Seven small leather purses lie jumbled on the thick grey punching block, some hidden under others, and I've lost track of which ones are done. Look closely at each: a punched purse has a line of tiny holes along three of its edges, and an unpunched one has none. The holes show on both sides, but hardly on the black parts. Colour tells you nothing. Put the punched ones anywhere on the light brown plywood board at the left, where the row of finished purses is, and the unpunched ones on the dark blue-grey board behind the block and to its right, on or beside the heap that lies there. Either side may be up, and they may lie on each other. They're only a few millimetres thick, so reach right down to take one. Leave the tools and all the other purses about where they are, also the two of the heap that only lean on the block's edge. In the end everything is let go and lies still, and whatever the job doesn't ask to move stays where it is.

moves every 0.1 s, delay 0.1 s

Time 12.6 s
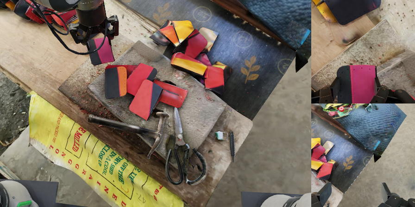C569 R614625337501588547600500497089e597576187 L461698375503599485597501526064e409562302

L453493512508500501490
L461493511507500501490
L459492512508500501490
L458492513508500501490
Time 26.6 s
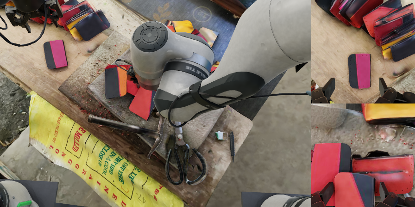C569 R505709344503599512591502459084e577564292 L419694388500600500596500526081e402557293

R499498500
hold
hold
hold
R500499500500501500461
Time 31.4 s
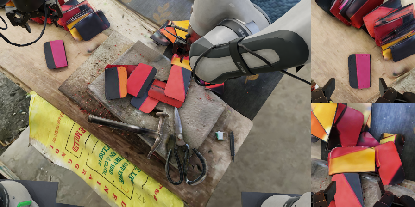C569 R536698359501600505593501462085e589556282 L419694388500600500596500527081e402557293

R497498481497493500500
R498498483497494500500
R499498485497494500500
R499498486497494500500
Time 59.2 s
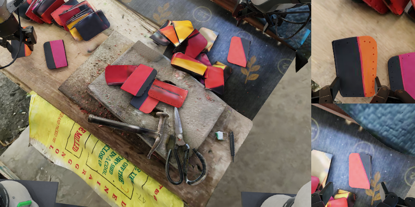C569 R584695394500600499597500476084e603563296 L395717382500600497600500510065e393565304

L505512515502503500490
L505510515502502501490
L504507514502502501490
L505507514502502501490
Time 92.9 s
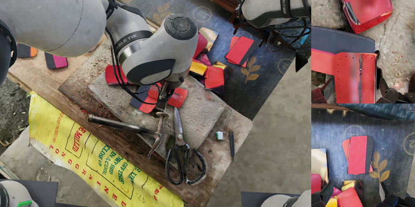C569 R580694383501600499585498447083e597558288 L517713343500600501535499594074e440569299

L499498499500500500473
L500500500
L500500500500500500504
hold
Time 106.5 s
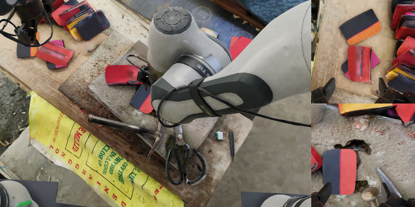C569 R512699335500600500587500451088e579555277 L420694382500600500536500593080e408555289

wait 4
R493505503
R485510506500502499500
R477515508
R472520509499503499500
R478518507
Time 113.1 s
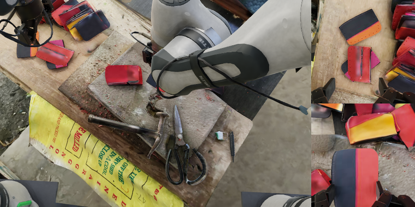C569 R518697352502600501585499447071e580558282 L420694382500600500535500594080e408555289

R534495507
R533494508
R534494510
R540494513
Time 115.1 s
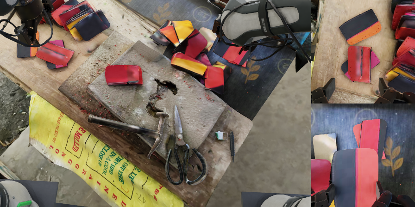C569 R569698379503600501585498447071e593559288 L420694382500600500535500593080e408555289

R524503516498499502490
R524512515497499503490
R522520515497498503490
R524525516497498502490
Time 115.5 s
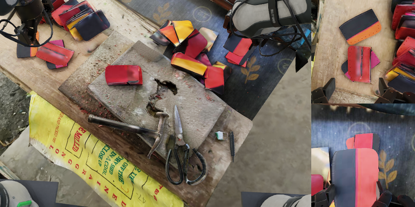C569 R577700384503600501585498447071e595561292 L420694382500600500535500593080e408555289

R518521513498498502490
R511523511499498502490
R505523509500498502490
R503522507
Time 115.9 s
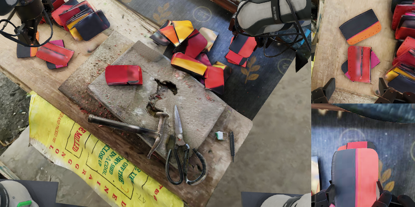C569 R582708386502600499584498446071e597565298 L420694382500600500535500593080e408555289

R503519506
R503516505
R502513505
R502510504
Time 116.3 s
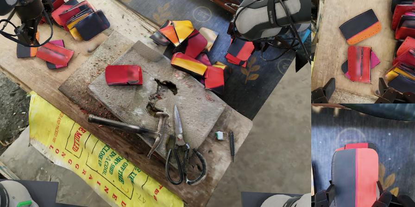C569 R583713387501600498584498446071e597568301 L420694382500600500535500593080e408555289

R501509504
R501506503
R501506503
R501506503
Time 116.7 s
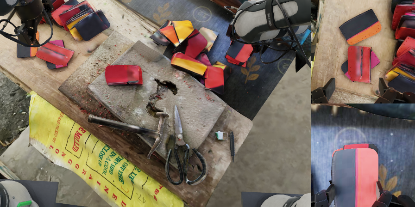C569 R583716387501600498584498446071e597569303 L420694382500600500535500593080e408555289

R501505503
R501504503
R501503503
R501501503
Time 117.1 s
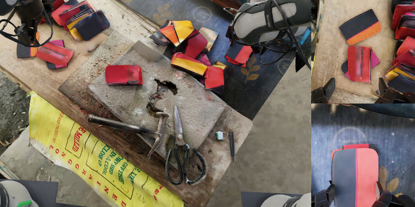C569 R583718387501600498584498446071e597570304 L420694382500600500535500593080e408555289

R501500503
R501499503
R501499502
R501499502
hold
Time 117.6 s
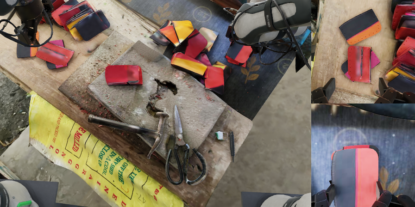C569 R583718388501600499585498447071e597570304 L420694382500600500535500593080e408555289

hold
hold
hold
hold
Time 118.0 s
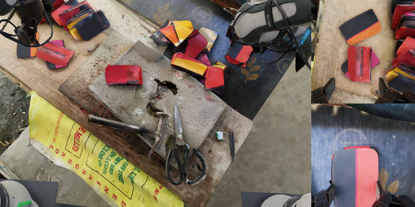C569 R583718388501600499585499448071e597570304 L420694382500600500535500593080e408555289

R499500500500500501517 L513500497500497500500
R499500500500500501517 L526499494500495500500
R499485499500501501517 L539499491500493500500
R499470499500501501510 L546498489500492500500
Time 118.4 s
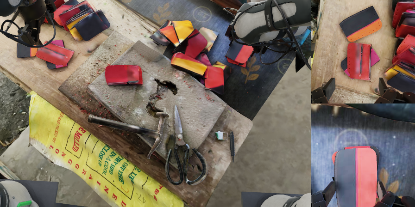C569 R583717388501600499586499448087e597570304 L426694381500600500532500595080e409555288

R499456498 L547498489500491500500
R499459495 L533499492500493501500
R499454492 L532499492500493501505
R498452489 L533499491500493501505
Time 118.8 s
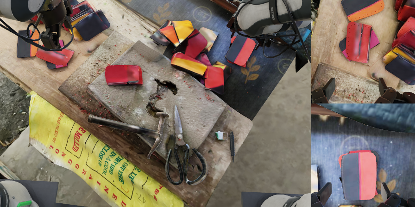C569 R584708391501600501585499448088e597566299 L438693378500600500525500597082e412555288

R497448488 L539499490500492500500
R497458488 L532499493500494500500
R497471488 L534499493500494500500
R497485488 L537499494500492500500
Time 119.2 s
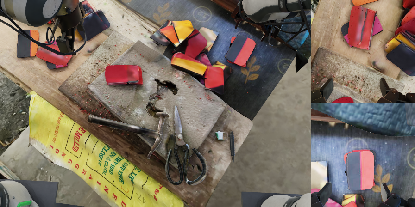C569 R584696391502600502585499448088e597562294 L449693374500600500518500598085e414555287

R497494487497500501500 L543499493500491500500
R497497487497500501500 L548501493500491500500
R498497490 L550503494500491500500
R499496493 L548506495499491501500
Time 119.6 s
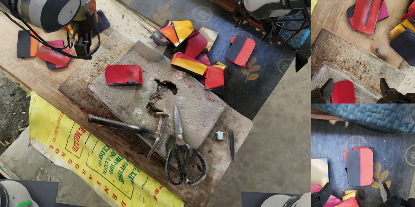C569 R583695389501600499586499448088e597561292 L462692370500600501510499600085e417555286

R500496495 L535507499499494501500
R500497497 L531510501498494500500
R500498499 L527512502498495500500
L525512502498495500500
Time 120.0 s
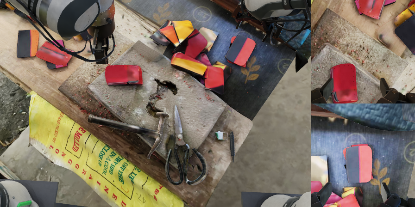C569 R583694388501600499585499448088e597560291 L471693368500600501503499600085e420556287

L523511502499496501500
L521511503499496500500
L519510504499497500500
L517510504499497500500
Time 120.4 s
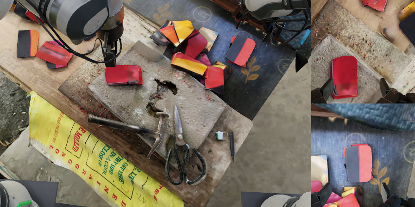C569 R583694388501600499585499448088e597560291 L476695367500600501500499600085e422557289

L516510505
L514509505
L513509505499498500500
L513509505
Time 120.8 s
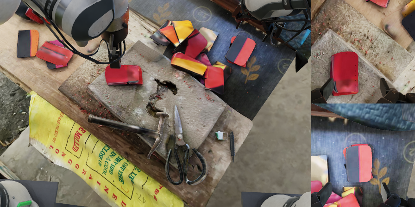C569 R583694388501600499585499448088e597560291 L478696366500600501498499600085e423557290

L512509505
L512509505
L510508505
L508507506
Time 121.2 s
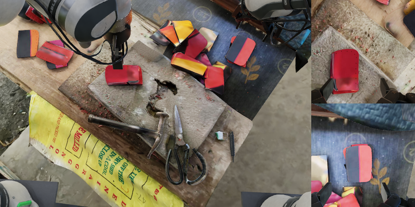C569 R583694388501600499585499448088e597560291 L480696366499600501497499600085e424558290

L507507506
L507506506
L507506506
L506506505
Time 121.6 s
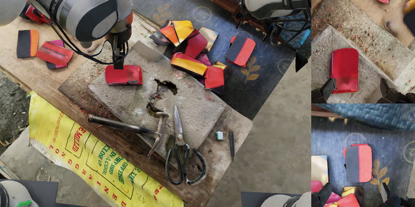C569 R583694388501600499585499448088e597560291 L481697367499600501497499600085e424558291

L504505503
L502503502
hold
L499498501
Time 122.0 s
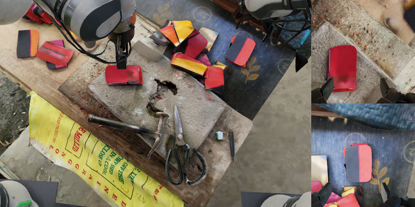C569 R583694387501600499585499448088e597560291 L482699368500600500497500600085e425560293

L498498500
L498498499
L498498498
L498499498
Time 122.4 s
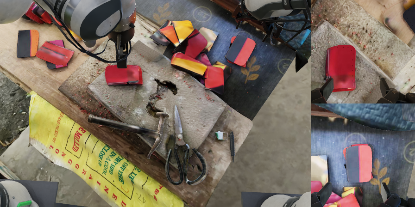C569 R583694388501600499585499448088e597560291 L482698368500600500497500600085e425560293

L498499498
L498499498
L498499498
L498499498
L498499498
L498499498
L498499498
L498499498
L498498498
L499498499
L499498499
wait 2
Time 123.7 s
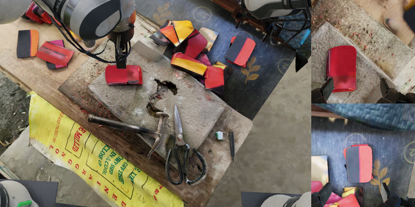C569 R583694388501600499585499448088e597560291 L482698368500600500497500600085e425559293

hold
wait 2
L500505492
L499510483
L500515476
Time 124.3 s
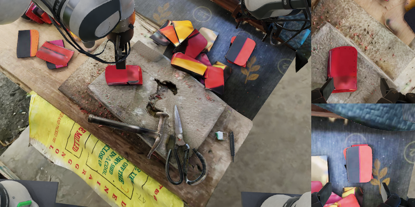C569 R583694388501600499585499448088e597560291 L481699366499600499497501600085e424559293

L501517474501501498500
L503520479502500498500
L503520485502500498500
L504518491502499498500
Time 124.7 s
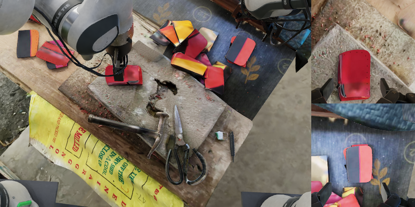C569 R583694388501600499585499448088e597560291 L480704358499600498499502600085e425559292

L505513497502499498500
L506514501502499498500
L507515503502499498500
L508516504502499498500
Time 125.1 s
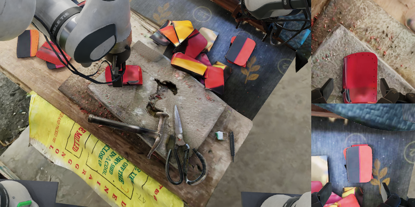C569 R583694388501600499585499448088e597560291 L479707356499600498499502600085e425559292

L508518504
L507518505
L507518505
L507516506
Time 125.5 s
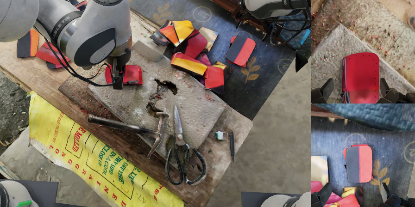C569 R583694388501600499585499448088e597560291 L480710356500600498500502600085e426560294

L507513506
L507510506
L507508506
L507507507
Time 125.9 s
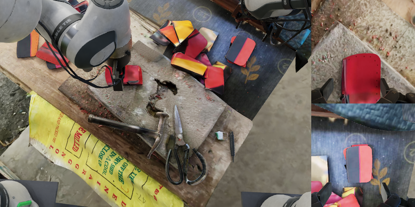C569 R583694388501600499585499448088e597560291 L480711356500600499499501600085e426561295

L506507505
L505505504
L503503504
L502501503
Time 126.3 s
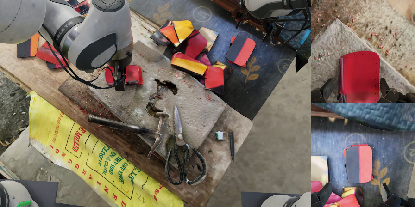C569 R583694388501600499585499448088e597560291 L481713357501600500498500600085e427562296

L501499502
hold
hold
hold
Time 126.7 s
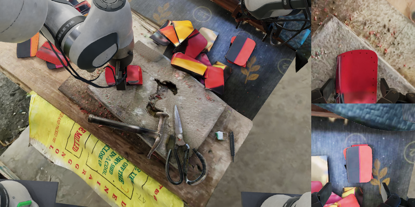C569 R583694388501600499585499448088e597560291 L482713358501600500498500600085e428562296

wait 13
L499499499500500500460
L499499499500500500460
L499499499500500500463
L499499499500500500474
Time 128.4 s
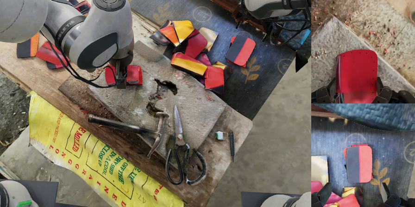C569 R583694388501600499585499448088e597560291 L482713358501600500498500600069e428562296

L499500499500500500476
L499500499500500500476
L499500499500500500476
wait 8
L500486501
L499473501
L488457505
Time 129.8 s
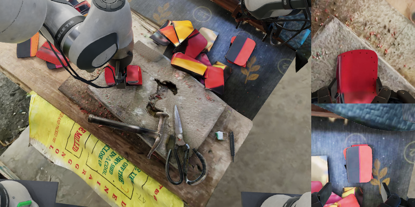C569 R583694388501600499585499448088e597560291 L481711357501600500498500600069e426561294

L476445509
L464454513
L456467514
L455482513
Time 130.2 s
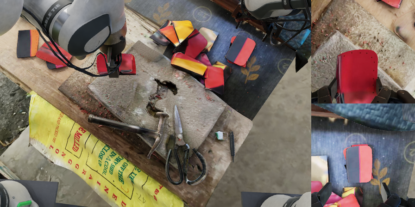C569 R583694388501600499585499448088e597560291 L473698362499600502497498600069e421556288

L455493514
L457499515
L458500516
L459500517
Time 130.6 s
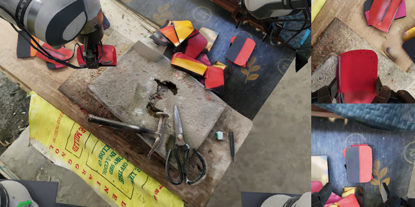C569 R583694388501600499585499448088e597560291 L458696366499600501497499600069e417554285

L459500518
L459499519
L459499519
L459499520
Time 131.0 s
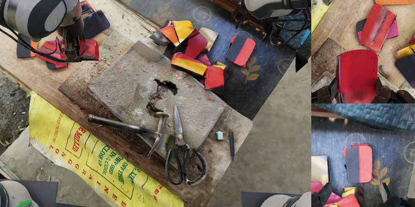C569 R583694388501600499585499448088e597560291 L444697371499600500497500600069e414554286

L459500520
L459500521
L460500523500502498490
L460501525
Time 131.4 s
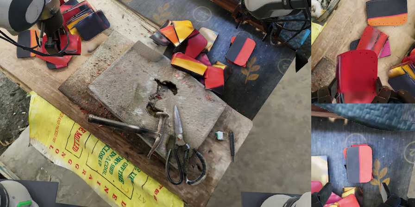C569 R583694388501600499585499448088e597560291 L430697375499600500496500600069e411554287

L461502526
L460503527499502498490
L460505528498502498490
L459508528498502498490
